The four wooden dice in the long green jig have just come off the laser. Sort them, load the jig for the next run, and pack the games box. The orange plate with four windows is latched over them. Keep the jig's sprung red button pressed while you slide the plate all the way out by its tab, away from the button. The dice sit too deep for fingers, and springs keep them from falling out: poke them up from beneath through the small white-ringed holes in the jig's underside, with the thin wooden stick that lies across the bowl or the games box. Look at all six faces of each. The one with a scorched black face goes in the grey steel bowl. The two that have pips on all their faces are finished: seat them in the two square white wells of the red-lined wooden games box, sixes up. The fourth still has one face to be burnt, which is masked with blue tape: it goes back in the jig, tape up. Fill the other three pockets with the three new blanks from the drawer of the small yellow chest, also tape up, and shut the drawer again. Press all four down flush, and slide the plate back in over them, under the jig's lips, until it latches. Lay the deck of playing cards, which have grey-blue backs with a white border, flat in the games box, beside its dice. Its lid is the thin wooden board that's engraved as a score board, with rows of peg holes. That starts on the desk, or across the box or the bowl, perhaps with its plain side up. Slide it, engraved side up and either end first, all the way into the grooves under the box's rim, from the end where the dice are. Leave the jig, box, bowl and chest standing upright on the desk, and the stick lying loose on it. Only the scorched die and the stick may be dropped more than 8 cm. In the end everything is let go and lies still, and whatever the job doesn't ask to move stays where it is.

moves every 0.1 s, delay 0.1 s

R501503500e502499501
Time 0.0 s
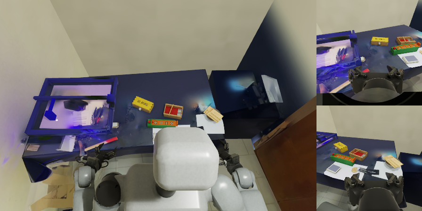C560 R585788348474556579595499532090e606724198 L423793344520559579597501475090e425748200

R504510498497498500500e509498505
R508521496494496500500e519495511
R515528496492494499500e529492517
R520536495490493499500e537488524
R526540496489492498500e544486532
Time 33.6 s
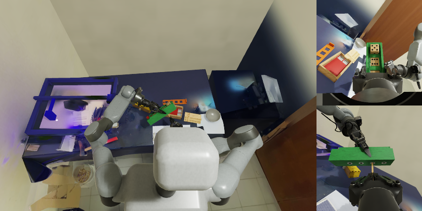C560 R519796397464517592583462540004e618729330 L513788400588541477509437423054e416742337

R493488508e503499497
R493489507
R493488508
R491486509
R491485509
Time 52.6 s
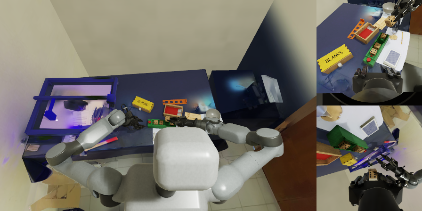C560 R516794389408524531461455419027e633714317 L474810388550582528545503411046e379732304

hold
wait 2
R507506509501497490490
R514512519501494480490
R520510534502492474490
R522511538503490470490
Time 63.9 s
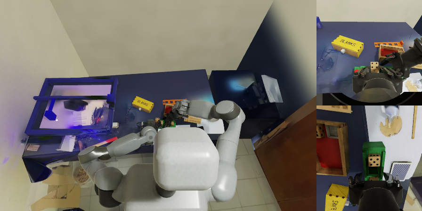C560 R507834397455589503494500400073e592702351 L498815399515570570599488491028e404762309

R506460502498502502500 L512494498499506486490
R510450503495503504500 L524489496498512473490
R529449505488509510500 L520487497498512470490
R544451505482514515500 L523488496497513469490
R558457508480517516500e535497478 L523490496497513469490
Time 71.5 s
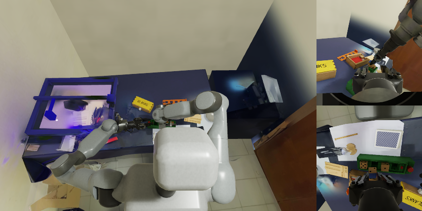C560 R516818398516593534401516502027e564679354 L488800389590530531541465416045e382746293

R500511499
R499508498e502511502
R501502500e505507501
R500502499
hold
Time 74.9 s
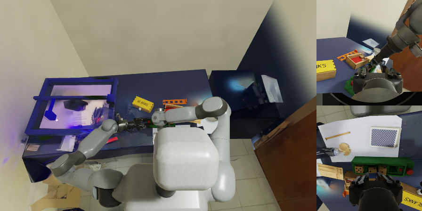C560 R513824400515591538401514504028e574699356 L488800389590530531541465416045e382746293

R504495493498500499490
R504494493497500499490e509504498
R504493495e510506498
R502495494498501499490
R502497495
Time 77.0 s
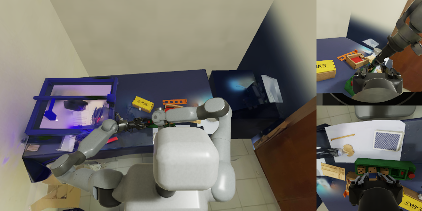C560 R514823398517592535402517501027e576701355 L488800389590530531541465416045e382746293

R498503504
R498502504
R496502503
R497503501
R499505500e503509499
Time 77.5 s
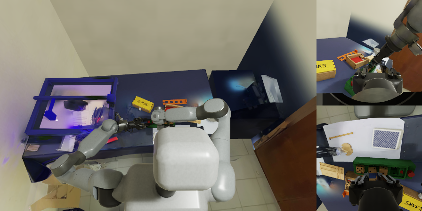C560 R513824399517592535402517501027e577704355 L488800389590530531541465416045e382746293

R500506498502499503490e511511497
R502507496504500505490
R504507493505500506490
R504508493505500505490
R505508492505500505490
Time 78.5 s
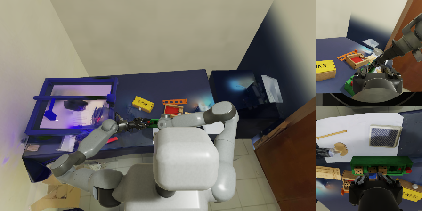C560 R513824400504588548400503503028e586707353 L488800389590530531541465416045e382746293

R504507493
R504507493
R504507493
R504507494
R504507494
R504507494
R504507494
R504507494
R504507494
R504502494494500496490
R505497494490500492490
R503493496489500491490
R498488502491500492490
R496489505496500496490
R495493507
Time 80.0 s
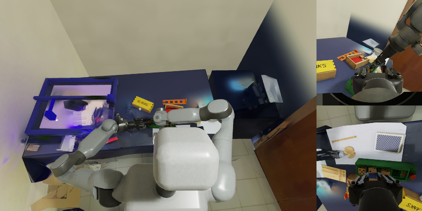C560 R515823396516593533401517501028e580704355 L488800389590530531541465416045e382746293

R498498504
R499498503
R499498503
R499499502
R499499502
R499498502
R499498502
R499498503
R499498503
R499498503
R499499503
R501502501501501500490
R502506498501503500490
R500506498
R498504501
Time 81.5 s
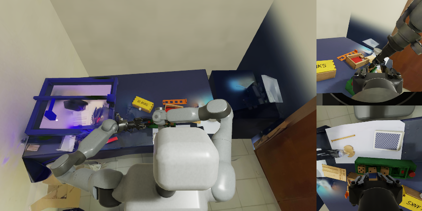C560 R515823397517593534402517503027e579704355 L488800389590530531541465416045e382746293

R497501504
R496500504
R496501504
R495500505
R497502503
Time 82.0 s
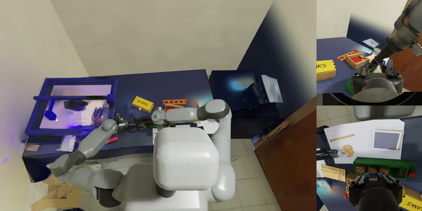C560 R514824398518593534402518504027e578705355 L488800389590530531541465416045e382746293

R498504501
R499504500502500503490
R500505498505500505490
R502506495506500505490
R503507494506499505490
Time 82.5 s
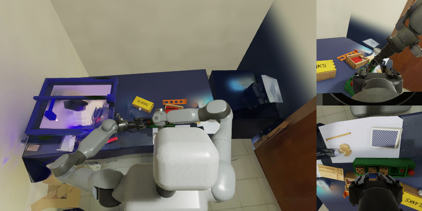C560 R513824399514591539401513505027e580706355 L488800389590530531541465416045e382746293

R504507494505499506490
R504507494505500506490e519510493
R503507494502500503490
R503506494
R502505495
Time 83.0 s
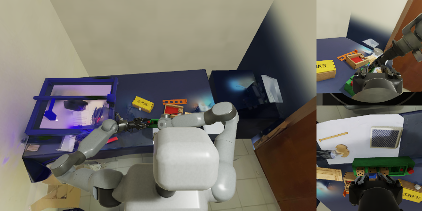C560 R514825399506588547400504505027e587708353 L488800389590530531541465416045e382746293

R501504496
R501504496
R501504496
R501504496
R501504496
R501504496
R501504496
R501504496
R501504496
R501504496
R501504496499500500514
R501504496499500500509
R501503497500500500507
hold
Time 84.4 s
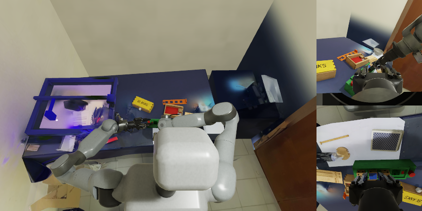C560 R515827397506589545400504505036e587709353 L488800389590530531541465416045e382746293

R500499502
R500499502
R500499502
R500488502
R500479501
R498473503502492501500
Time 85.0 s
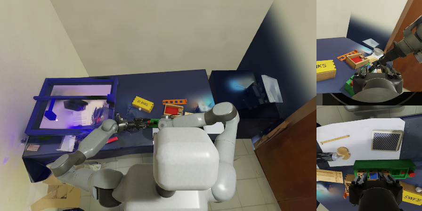C560 R515825397506589546400505505036e589708352 L488800389590530531541465416045e382746293

R496473504503485503500
R500483504504477505538
R501492505505472506538
R506500503505471505529 L504504502497492506494
R505500503506471505510 L509508504493485512494
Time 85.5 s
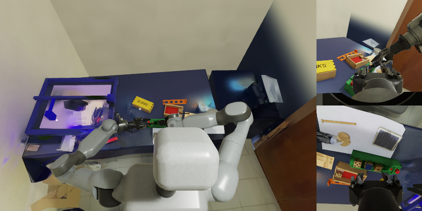C560 R510817398480585548406497466068e601700347 L488801389588533534544465418044e382747293

R506502503506471505500 L518507499491480515500
R506503504506471505500 L521507500490477518500
R507503506506471505500e509492492 L526506496489477518500
R506504507506471504500e501494498 L526504499490476518500
R506504509506470504500 L524508500489475519500
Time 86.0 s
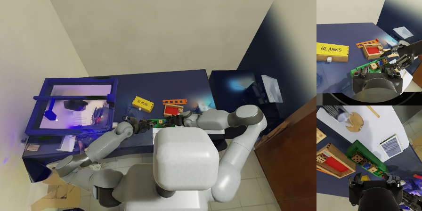C560 R508818397445576534440493420074e610697341 L494808392555564554582472451040e388753295

R503505508506470505500 L523510501488473521500e572540545
R503508507506471504500 L523513502487472522500e582531554
R501511505506470504500 L522516504487472524500e592522557
R500521506504478503500 L518522504490480518500e570510544
R500531507503487501500 L512525505494489511500e541499529
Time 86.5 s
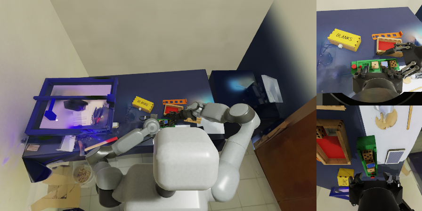C560 R509820398426567506491498400074e604701345 L503814395510584553599493492040e415768312

R497533501501494501500 L499518506498495505500
R497530501 L496508503
R498518500500500500460e490511505 Le495490510
R498506501500500500460e494501503 Le495490510
R499500502500500499460 L497499503
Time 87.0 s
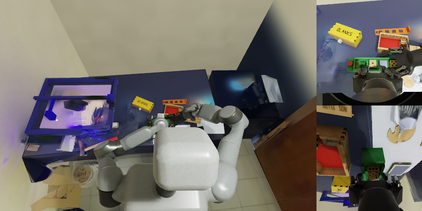C560 R508832398425566501499500400059e597712348 L505820396501586550600499500040e424767320

R499499501500500500460
R499499501501500500460
R499499501501500500460
hold
hold
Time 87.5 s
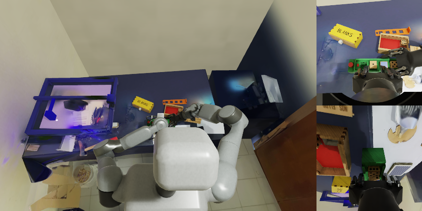C560 R508832399425567501499500400054e597711349 L504819396501586551600500500040e423765321

R499500501
R500501501
Le495490508
Le495490508
L499499501
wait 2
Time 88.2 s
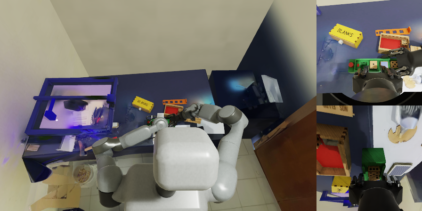C560 R508832399425566501499500400054e597711349 L504820396500586551600500500040e421763323

hold
L499508504
L498516508500499500500
L497519508e500492509
L499518505e499489511
L498509505500500501461
L498504502500499501461
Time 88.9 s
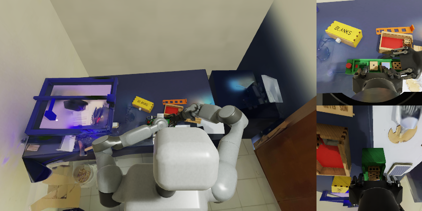C560 R508832399425566501499500400054e597712349 L504826399500586551600499501034e421761325

L500500501500500500472
L500500501500500500473
L500500501500500500473
L500499501500500500473
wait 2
L500489501
L500479501
L502469499499503494490
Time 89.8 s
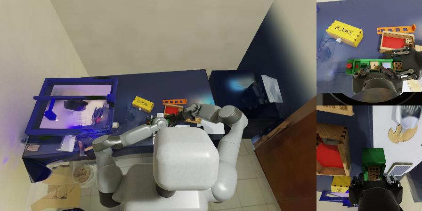C560 R508832399425566501499500400054e596712349 L503825399499587550600500501028e420759326

L503467498497506489490e472476506
R501501501500500500521 L502472497495510482490e455471497
R501501501500500500521 L505477495493515476490
R500488501500500500519 L501484492491515474490
R498473499500500500506 L501484493491514473490
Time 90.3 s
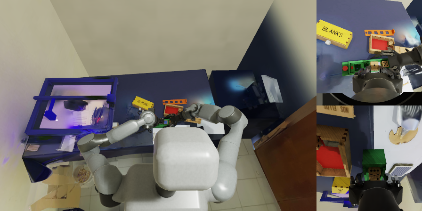C560 R509833399426567501499500400071e598711348 L507812396535585539594469484028e404749323

R504455497500501505500 L501487492491514473490e470479487
R511445493499503509500 L498489494491514474490e476461504
R528445484498508518500 L496489495491515476490
R537446475497511526500 L497490494491516475490
R547456471496513526500 L496491495490515475490
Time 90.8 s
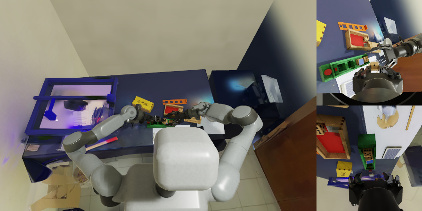C560 R514811394415552504493497400074e611703340 L511803390580559512559425469028e393737322

R545459472496512525500 L497492494490516474490e526490529
R535465477497510522471 L497493496491514477490e532501528
R529474482498509517471e530519456 L496495498492512479490e537508525
R515485489499504509478e518514472 L496501503496506490490
R507493497500502504494 L496506505
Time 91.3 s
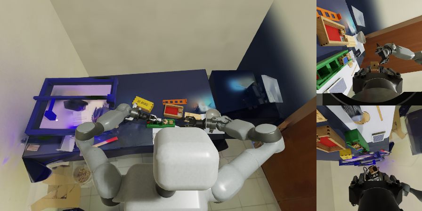C560 R531795384404521517479485403048e632709320 L512796386597521484515406471028e404734333

R499496500 L498502502
R498496500
R498496500
R498496500
R498496500
R498496500
R499497499
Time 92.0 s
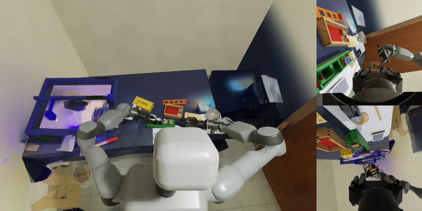C560 R532794384404519518479484404045e633711317 L511797387597521484515406471028e405734334

R499498499
hold
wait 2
R498491492500503500500 L500493495494496498490
R495484484500506500500 L499487490488493495490
R493474472499510501500 L497481482482491492490
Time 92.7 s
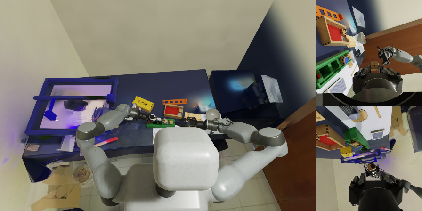C560 R531792382404519521476485404045e635710314 L511796387598518487514404477028e403734333

R491468466499513502500e526492436 L499478478479489490490
R483468469500513502500e520497443 L498478475478489490490
R478472478500512502500 L498477474478489490490e475491480
R476485489500506502500 L500481477481492492490e481489486
R478496499 L500484480485494494490
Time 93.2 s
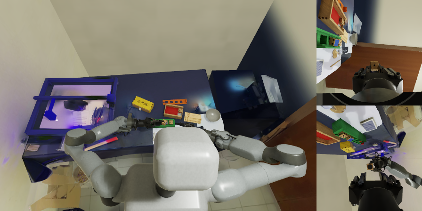C560 R524779370410518540458484411045e644706294 L510785378600497505497401513028e392731324

R487503502 L501490489493497496490
R493502499 L500497494
hold
hold
hold
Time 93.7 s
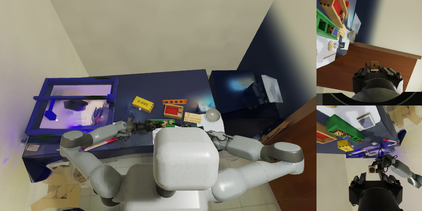C560 R519779370410517540457484411045e643707298 L510781375599493510491403522028e389730321

hold
R494502503
R488504506
R482505507
R480505507
R482504506
R484503505e495511510
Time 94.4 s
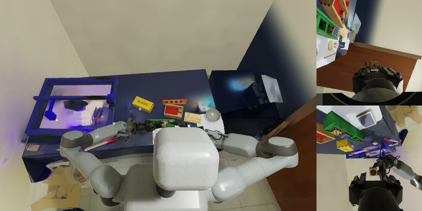C560 R513781373410517541457484411045e640708304 L510781374599493510491403522028e389730320

R490502503500499500460e498509503
R496501501500500500460
R500501499500500500466
R501501500500500500473
R501501500500500500473
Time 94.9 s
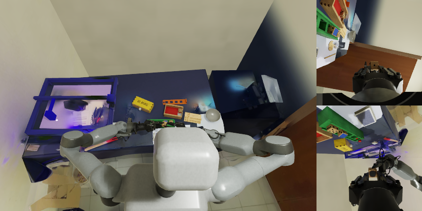C560 R510782374410517540458484411027e639711307 L510782375599493510491403522028e389730320

R501501500500500500473
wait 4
L500500500500500500518
L500500500500500500518
L500500500500500500517
L500500500500500500506
hold
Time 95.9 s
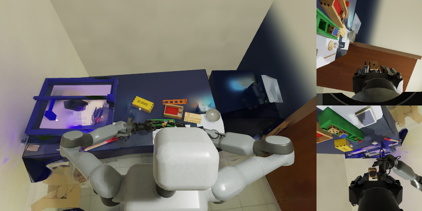C560 R510782375410517540457484411027e639711307 L510781374599493510491403522044e389730320

hold
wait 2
L487501499
L474502499
R511498496 L467504500
R523497491499500499490 L469505500
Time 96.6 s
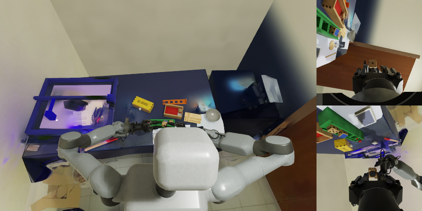C560 R510782374410516540458484411027e640710305 L504781374599492509490403522045e387729319

R544506504495504495490 L482504500
R557514519491507493490 L493503501
R566517530489508491490 Le504488510
R567518531489508490490 Le506485513
R568516533489509490490 L500502499
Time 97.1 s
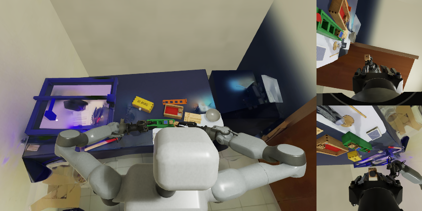C560 R533789379415533541450476417027e644706294 L497782374599492510490403522045e386724320

R567516533489508491490 L500502499
R567515533489508491490
R567517533489508490490 Le506489510
R566516532489508490490 Le508487513
R565516533489507490490
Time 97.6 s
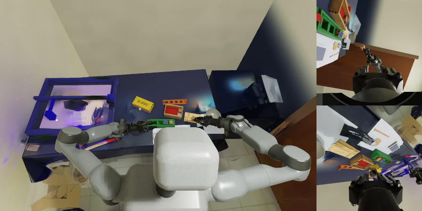C560 R566800394429557542435469431027e645704292 L498782373599492510490403522045e388721323

R564516533489507491490 L499502499
R564517533489507490490
R563520531488507490490 Le507490510
R562521531488507490490 Le509488512
R544534523492505492490
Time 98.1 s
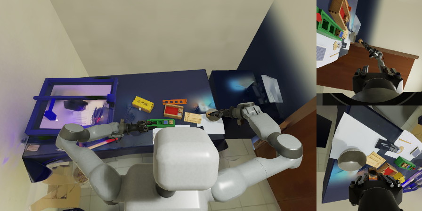C560 R598809409446576535421468447027e641703304 L498782373599492510490403522045e390718326

R526545515495502495490
R509547502496500498490
R504539500 Le507491509
R499521499499500500515 Le507492509
R499508499500500500515
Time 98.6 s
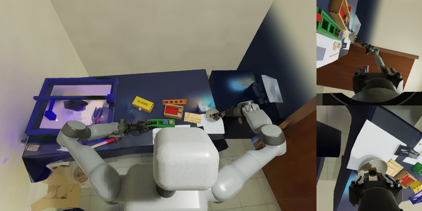C560 R608827414452581532418470452027e633709318 L498782373599492510490403522045e392715329

R499500502501500500513
R499499501500500500505
hold
hold
hold
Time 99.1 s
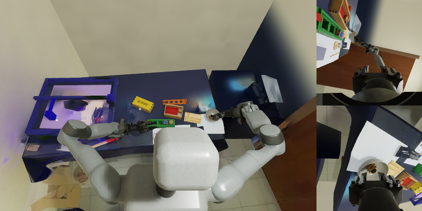C560 R607828414452581532418470452041e633710318 L498782373599493509491403522045e393713330

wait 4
R500488501 L507508505503499512494
R500476501 L514516510506499523494
R484468499504494500532 L520513514508500528495
R469468496506489501532 L522516513508500531500
R448483492508482502524 L524516511509501532500
R437496491509478502507 L524516510509501532500e513475508
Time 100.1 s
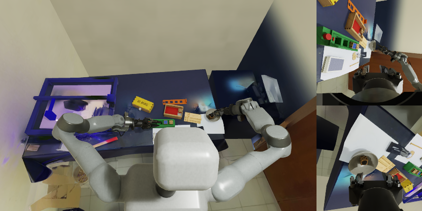C560 R598816413447579531424473441070e635705315 L504793381591538514536408514040e395698333

R430506487509476503500 L524517510509501532500e517485511
R428507487509476503500 L526514512509500531500
R430508486508477502500e484500525 L528514512509501531500
R428506488509476502500e480499529 L526516512509501532500e552498529
R429507488509476501500 L524517513509501532500e555515527
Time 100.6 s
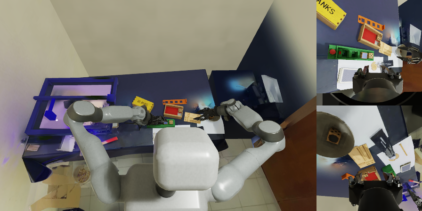C560 R565817407433572520456483412073e630706322 L513804388552582523584445504040e412688343

R430507488509476501500 L528517513508500531500
R429507487509476502500 L528520514508500530500
R428506488509476502500 L525522516508500528500e581529516
R449519492506483502500 L515524513505499517500e546537508
R469531495503490501500e471518523 L510525509502499505500
